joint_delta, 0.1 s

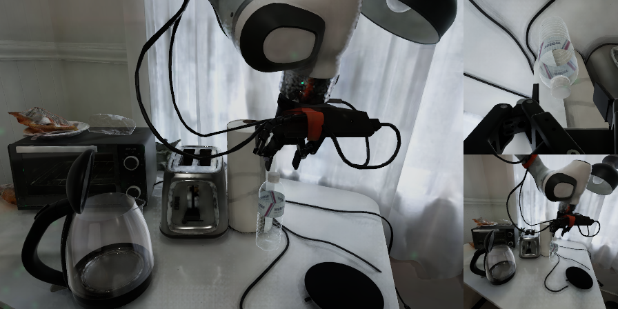R joints 14 20 -44 -112 44 131 -85, 605 -242 232, 32 18 -93, -49 87 0, 58. Camera 56 -310 440, 90 29 -33, 32 -95 4

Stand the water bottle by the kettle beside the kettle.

R495515509511514499496501
